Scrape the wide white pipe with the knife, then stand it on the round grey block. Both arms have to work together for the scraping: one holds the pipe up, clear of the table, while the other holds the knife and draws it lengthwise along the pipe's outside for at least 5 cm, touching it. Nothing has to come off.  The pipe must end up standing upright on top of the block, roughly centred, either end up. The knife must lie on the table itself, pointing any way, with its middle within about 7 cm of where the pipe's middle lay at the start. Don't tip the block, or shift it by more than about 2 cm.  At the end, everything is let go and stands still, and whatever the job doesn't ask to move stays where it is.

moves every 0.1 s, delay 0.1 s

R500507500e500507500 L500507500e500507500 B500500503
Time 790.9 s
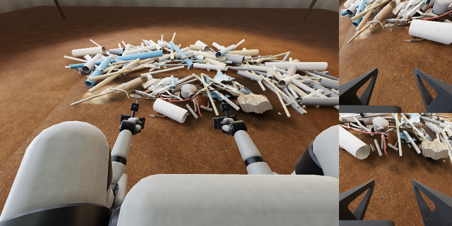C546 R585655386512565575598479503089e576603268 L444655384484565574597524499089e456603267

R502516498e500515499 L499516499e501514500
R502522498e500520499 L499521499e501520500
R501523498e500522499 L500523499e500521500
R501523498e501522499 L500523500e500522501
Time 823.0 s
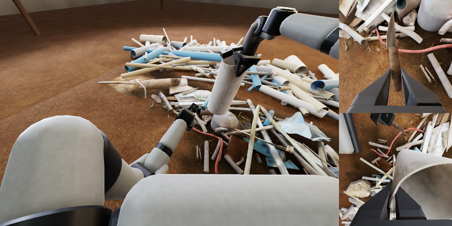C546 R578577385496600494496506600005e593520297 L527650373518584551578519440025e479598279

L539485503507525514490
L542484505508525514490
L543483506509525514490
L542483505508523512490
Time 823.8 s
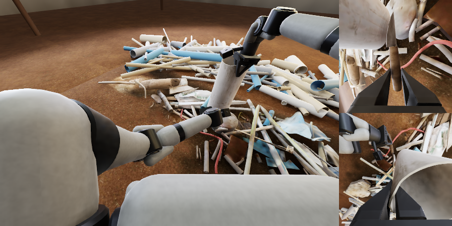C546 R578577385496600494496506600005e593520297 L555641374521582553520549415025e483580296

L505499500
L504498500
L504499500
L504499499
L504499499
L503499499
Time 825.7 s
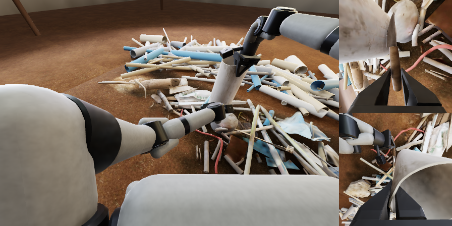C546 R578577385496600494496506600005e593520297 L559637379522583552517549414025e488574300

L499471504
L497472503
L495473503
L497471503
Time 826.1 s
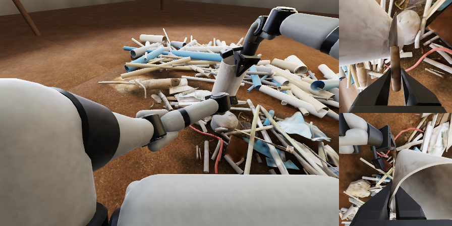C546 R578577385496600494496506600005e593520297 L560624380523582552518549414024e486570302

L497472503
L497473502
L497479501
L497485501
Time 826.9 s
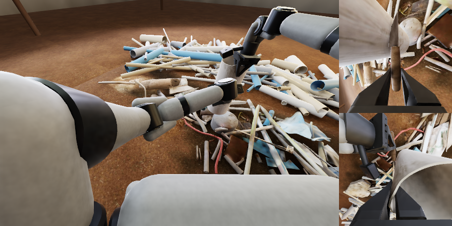C546 R578576385496600494496506600005e593519297 L560610381523582552517549415024e484563306

L497502500
L497502500
L497502500
L498502501
L498502501
L498502501
L499502500
L499502500
L499501501
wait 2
L495505487498499500490
L489509474496497499490
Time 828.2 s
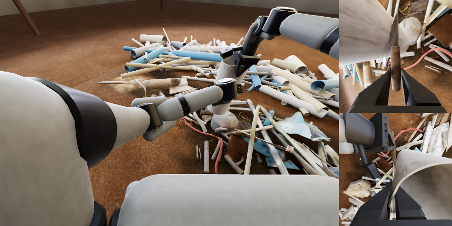C546 R578577385496600494496506600005e593519297 L559610380522583552518549415024e483564305

L479524467492494497490
Re494493500 L469538465488491496490
R504502501500504500496e492491501 L459551471485489497490
R507499504501508500496 L458553477484489496490
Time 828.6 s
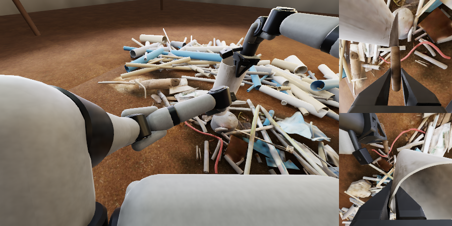C546 R578577384496600492497508600005e592519297 L549619367520588543527537411024e475572301

R514504504501513500496 L458552483485488495490
R518510503500516499496 L458554484485488495490
R520519502500515499496 L459556483484488495490
R519525501499512499496 L459555483484488495490
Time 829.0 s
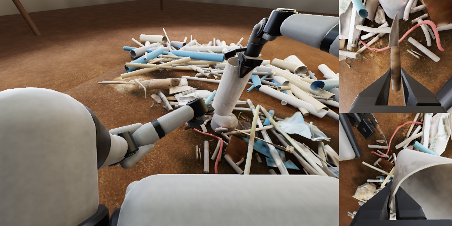C546 R584579385495600494515507599005e591518297 L531640361520594526545515412024e466582294

R516530500499508499496e494507505 L460555483484488495490
R515531501500506499496e494508505 L459558481483488495490
R512525502501504500496 L463556482485490495490
R509524502 L468552484487491496490
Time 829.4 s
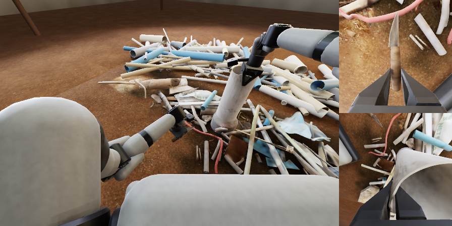C546 R591590385495600493527508596005e590521299 L513661356522597510560494421024e461588287

R506517502 L479545487490493496490
R505512502 L487540490493495496490
R503504502 L500531494496498497490
R502501503 L507525497e514501505
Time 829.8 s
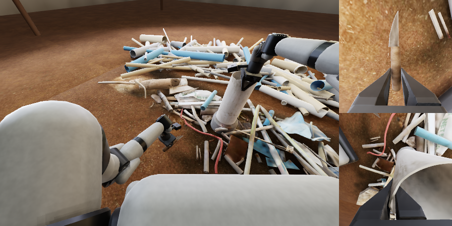C546 R593596385494600492527509596005e590525300 L501679351524597499568483429024e461591285

R502500502 L509517501
R501500502 L507514501
R501500502e494496502 L505507505
R502500502e494496502 L505504504
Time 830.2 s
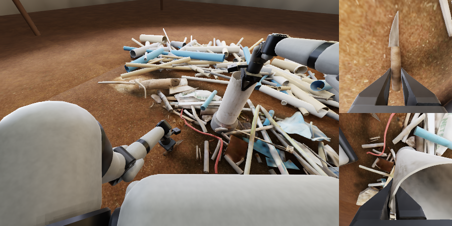C546 R593596385494600493527508596005e590525300 L502687349526597497567479429024e464591286

R500498502 L505501504
L504501504
L503500503
L503500503
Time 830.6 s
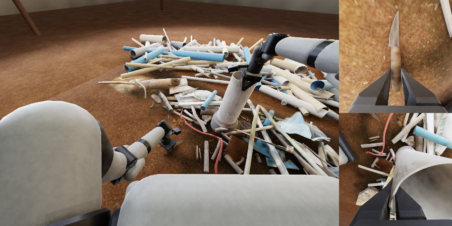C546 R593596385495600493528508596005e589524300 L503687350526596497567479429024e465591287

L503501502
L503501502
R500502499 L503501502
L503501501
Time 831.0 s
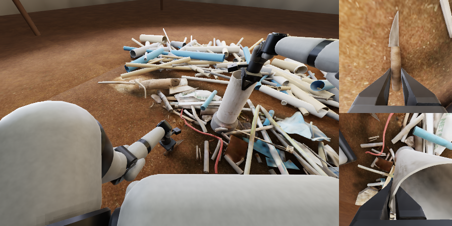C546 R593596386495600494527507596005e588523300 L503687350526596498567480429024e465591287

hold
hold
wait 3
R502504502500501500496
R503506503
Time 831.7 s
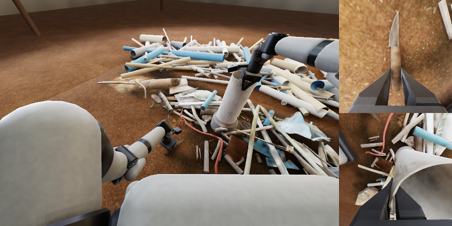C546 R593596386495600494527508596005e588524300 L504687351527596498567480429024e466591287

R503509504
R502512503
R500513502
R499512500
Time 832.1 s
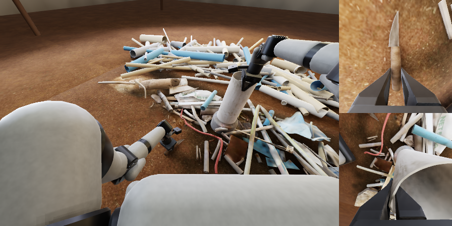C546 R595599387495600494528507596005e587525302 L504687351526596498567480429024e466591287

R499508500
R499505500e495502503
R500504500e495501503
hold
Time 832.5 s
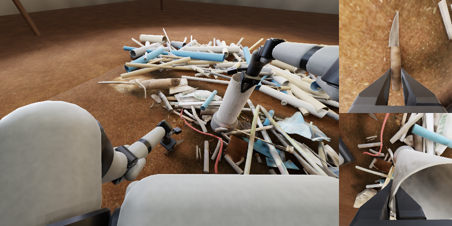C546 R595601387495600494528507596005e586526302 L504687351527596498567480429024e466591287

R500502500
R500502500
R499503499
R499503499
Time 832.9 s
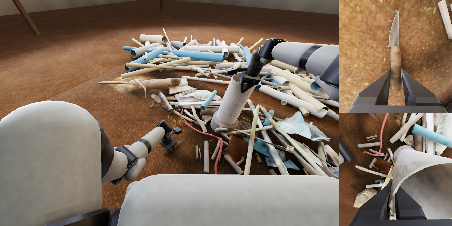C546 R595601387495600494528507596005e585526303 L504687351526596498567480429024e466591287

R500503499
R500502499
R500503499
R500502499
R500502499
R500502500
R500502500
R500502499499501500516 L499500500500500500514
R499502499499500500516 L500500500500500500505
R499501500499500500531 L500500500500500500511
R501500500500501500521 L499500499500500500506
R500495498499500500522 L499494500500500500507
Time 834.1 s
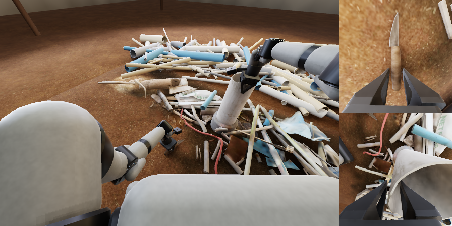C546 R594601388495600494528507596033e585526303 L504687351527596498567480428033e465591287

R500489498499500500514 L500487501
R498472498500500501507 L498473495
R499460496 L499460492
R498456486 L497453491
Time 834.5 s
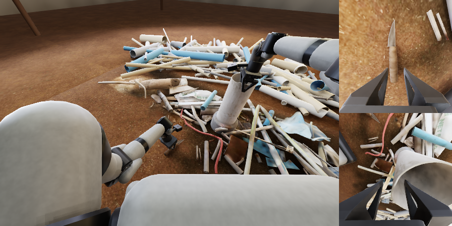C546 R593594387494600494528508596050e586522301 L505677350528596499567480429038e461591285

R495460476 L494452487
R493471465 L495456486
R495479459 L496461487
R498487468 L497475489
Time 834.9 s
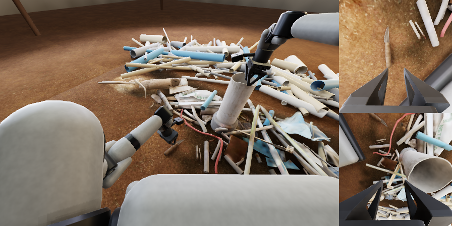C546 R589580376494600493527509596050e593511291 L504658346528596499567480429038e452589283

R501491481 L498485493
R502496493 L498494495
R499500497 L499499497
L499501498
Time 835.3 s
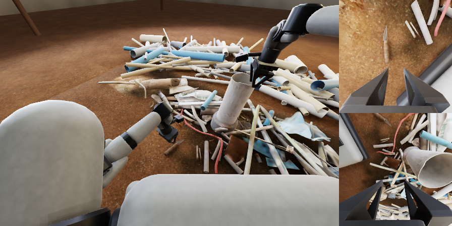C546 R589577369494600494528508596050e598506284 L504652344527596499567480429038e449588282

L499501498
L500501498
L499501498
hold
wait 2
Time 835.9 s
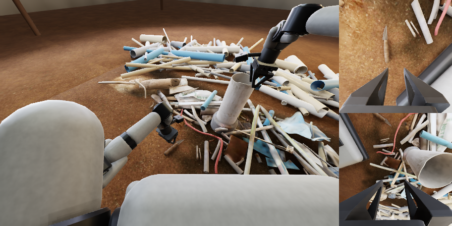C546 R589577368494600494528508596050e598506284 L504652344527596499567480429038e449588282

hold
hold
hold
hold
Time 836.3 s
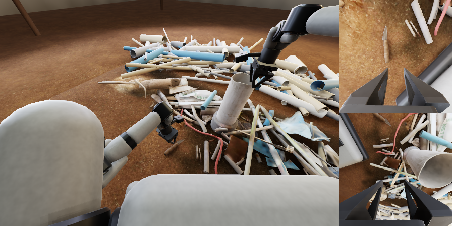C546 R589577368494600494528508596050e598506284 L504652344527596499567480429038e449588282

hold
hold
hold
hold
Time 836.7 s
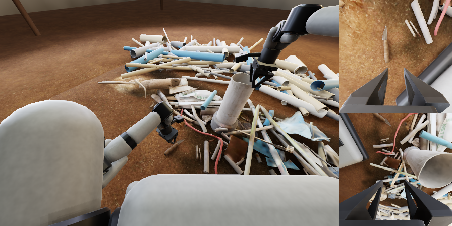C546 R589577368494600494528508596050e598506284 L504652344527596499567480429038e449588282

hold
hold
hold
hold
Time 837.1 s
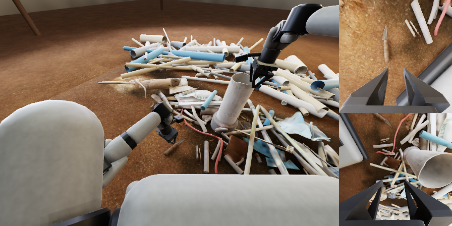C546 R589577368494600494528508596050e598506284 L504652344527596499567480429038e449588282

done
